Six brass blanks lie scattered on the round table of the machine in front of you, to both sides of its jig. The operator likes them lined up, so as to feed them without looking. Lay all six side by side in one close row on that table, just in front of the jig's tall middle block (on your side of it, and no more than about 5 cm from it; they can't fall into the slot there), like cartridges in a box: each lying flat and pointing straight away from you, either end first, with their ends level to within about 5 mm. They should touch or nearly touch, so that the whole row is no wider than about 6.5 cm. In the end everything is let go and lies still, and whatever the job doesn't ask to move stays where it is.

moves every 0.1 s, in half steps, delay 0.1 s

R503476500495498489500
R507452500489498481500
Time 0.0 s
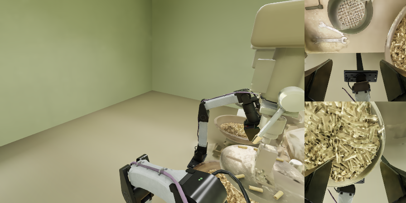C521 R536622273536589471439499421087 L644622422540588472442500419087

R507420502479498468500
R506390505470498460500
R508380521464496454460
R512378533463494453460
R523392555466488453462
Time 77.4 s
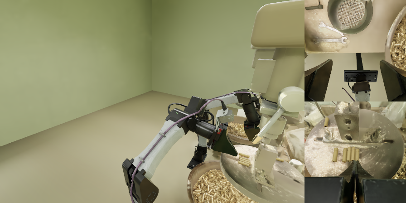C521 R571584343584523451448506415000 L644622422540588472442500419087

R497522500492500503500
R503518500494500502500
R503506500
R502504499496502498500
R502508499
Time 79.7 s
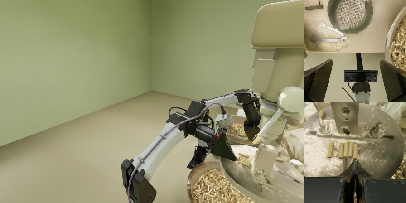C521 R571589343583523449448501415000 L644622422540588472442500419087

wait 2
R506502498
R511502495498504501500
R511500495
R512500496
R512500499500502500500
R511500502
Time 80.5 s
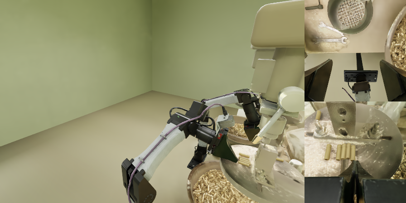C521 R572589341582523447446500416000 L644622422540588472442500419087

R511500505
R511500505
R511500505
R509500506
R508502507
R508500507
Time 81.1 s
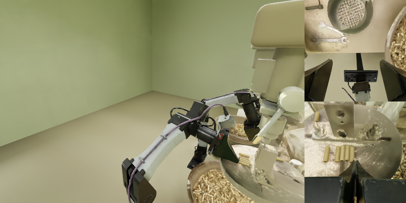C521 R573589341581523447445500416000 L644622422540588472442500419087

R505498504
R502496503
R500494500
R500496500
hold
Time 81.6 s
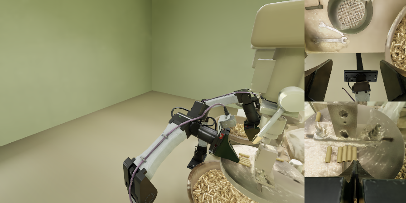C521 R573589341581523447445500416000 L644622422540588472442500419087

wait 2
R492498506502496499500 L500486500495506494500
R484494512502492499500 L497472500491512487500
R482476523507486492500 L496450498482520479500
R482460533513480488500 L496428498476528471500
R477456527512472486526 L496412495468532464460
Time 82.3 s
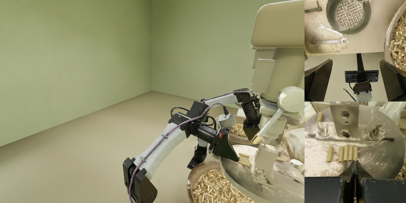C521 R573588343583523449447500415000 L643620423540586468438499421087

R473454514511470487526 L495406486466538460460
R459464498501462492520 L488414469466542463473
R451480494493456498500 L483420453467546465500
R445498493488454504500 L476428433469550468500
R444502491486456505500 L473432423470552470500
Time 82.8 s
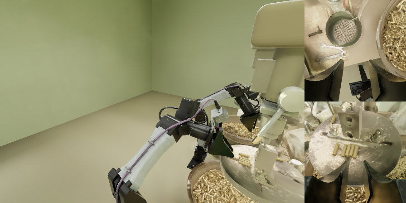C521 R567581343592519466464506407026 L642608420544572446424497435046

R451508484489468505500 L467438410472552471500
R457512475491482504500 L462442404471552474500
R471514481494490505500 L470450425476540478500
R484520492495492506500 L471454427476538481500
R493524500495494506500 L470458422474540482500
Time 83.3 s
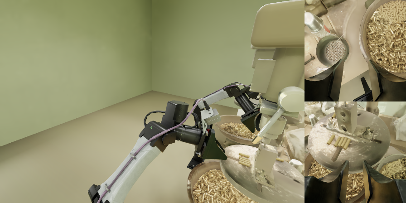C521 R558579338596517478477503403026 L636602406533560427409498458046

R495526504493494508500 L472462431478534484500
R494524502495496506500 L472464428477536485500
R494518502496496505500 L470462422475538486500
R493518500496496505500 L475468432479534488500
R494514502498496504500 L476468426479536491500
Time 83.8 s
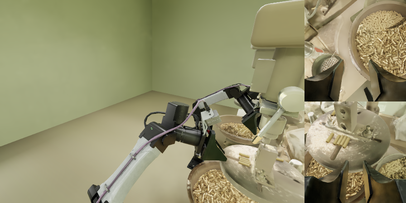C521 R558580338596518478478501403026 L630597393519550415403500478046

R493510500 L477470418477538492500
R496506501 L481474427480534493500
R497506500 L478468422477536492500
R500504500 L473464418475540493500
L477468428476534495500
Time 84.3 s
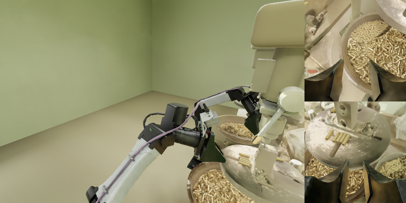C521 R557582338596519479479500402026 L626595381503542409400500497046

L476462423474536495500
L470456422471540494500
L472458431474536495500
L471458427473538497500
L467458425473538497500
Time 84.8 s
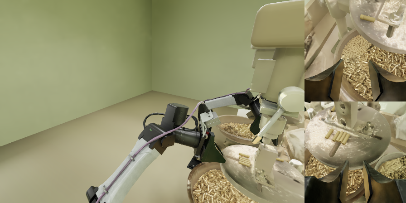C521 R557582338596520479479500402026 L622593367484533407402501518046

L469458434476534498500
L470462438477532499500
L474466447478530501500
L472466451478528501500
L474470457480526503500
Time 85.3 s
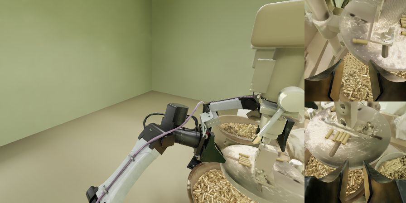C521 R557582338596520479479500402026 L617590355467523409406502534046

L478472464483522500500
L480474470484518502500
L483478473486516501500
L484482475487516502500
L486488473488516501500
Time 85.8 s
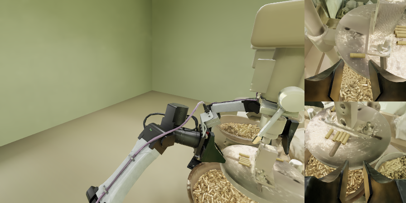C521 R557582338596520479479500402026 L614587350459517410409504542046

L487496472492516503500
L488498474492514503500
L490496480494510502500
L491492487493508500500
L493496490496508501500
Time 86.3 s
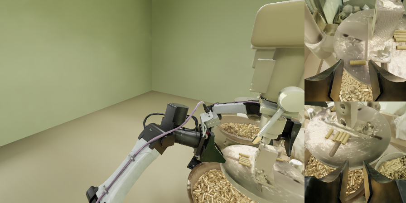C521 R557582338596520479479500402026 L613587347454513412412505547046

L494498492496506501500
L494500492497506502500
L494500492498506501500
L495502494
L496504495
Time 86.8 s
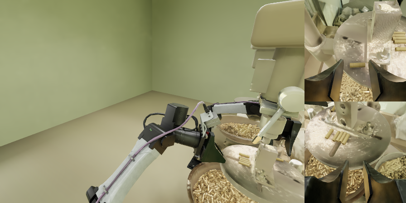C521 R557582338596520479479500402026 L612586346452512413413505548046

hold
L500496500
L500494500
L500494500
L500494500
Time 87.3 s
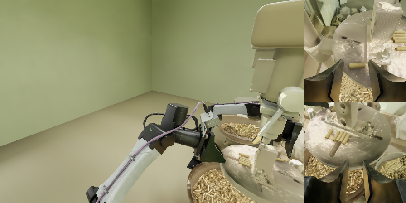C521 R557582338596520479479500402026 L612587346451512414413504550046

hold
hold
hold
hold
hold
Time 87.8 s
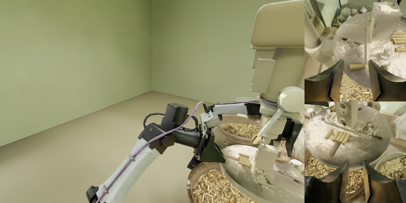C521 R557582338596520479479500402026 L612586346451511413413505550046

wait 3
L497508500
L496514498502502503500
L496516498
L498520497505500504500
L499522498505500504500
L499518498
L500524500506500505500
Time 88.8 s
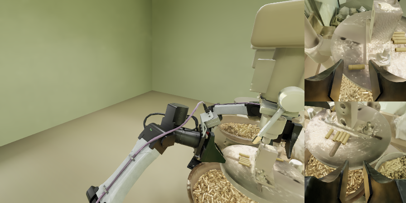C521 R557582338596520479479500402026 L611587345450512414414504550046

L500526500506500505500
L500522500505500504500
L500520500505500504500
L500518503
L500522503506500505500
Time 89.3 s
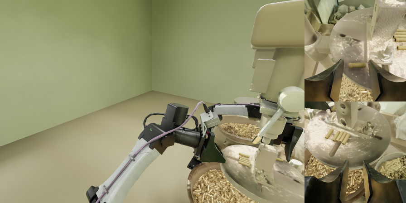C521 R557582338596520479479500402026 L611590345450513414414501550046

L498524501506500505500
L500520503505500504500
L500522503506500505500
L498524504506500505500
L500528503506500505500
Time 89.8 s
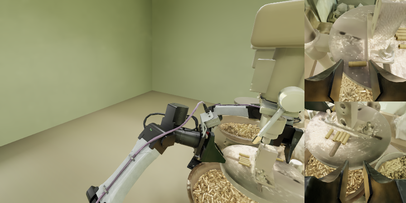C521 R557582338596520479479500402026 L611592345450514415414500551046

L500528503506500505500
L500500500500500500500
hold
hold
hold
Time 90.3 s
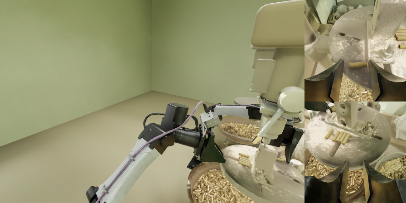C521 R557582338596520479479500402026 L611591344449513415414501551046

hold
hold
hold
hold
hold
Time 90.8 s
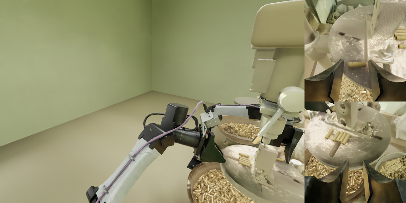C521 R557582338596520479479500402026 L611591345449513415414500551046

hold
L503504500
L504508502
L503508500501500502470
L503506500500500500470
L503506500500500500481
L503506500500500500485
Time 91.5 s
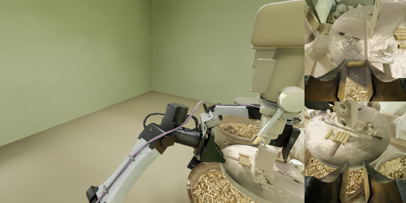C521 R557582338596520479479500402026 L611592345449513415414500551032

L503504500500498500485
L504502502500498500485
L507490502496498498490
L506478505494498495490
L503468508492496493490
L499458513491494492490
L483470525500492493490
L472488536508490497490
L447490553512490496490
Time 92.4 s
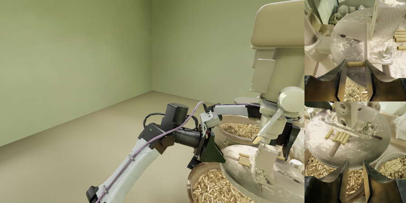C521 R557582338596520479479500402026 L611590345451514414413501550032

L425482567509490496490
L435480560506492495490
L434478548504492495490
L440482534504490495490
L446494525505492496490
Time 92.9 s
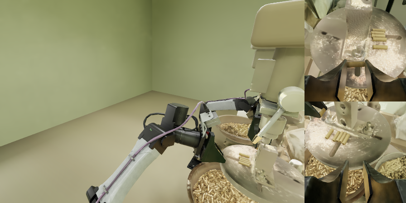C521 R557582338596520479479500402026 L600588353454519413412501547032

L454490511503494498490
L466486500499494498490
L468486494496496498490
L472484493
L482480496493498498490
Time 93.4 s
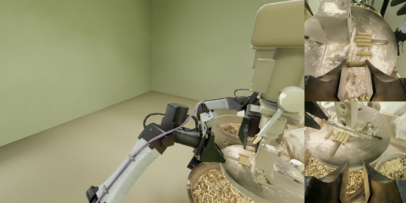C521 R557582338596520479479500402026 L590588353454523414412501548032

L489484498493500498490
L491486502493502498490
L488490501494504499490
L486496501494506499490
L484500502496508501490
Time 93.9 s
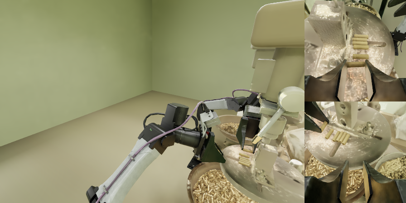C521 R557582338596520479479500402026 L588589353453523415412501548032

L487496502494508499490
L488484504492508499490
L488480504492506499490
L488480504490506497490
L490480503490506497490
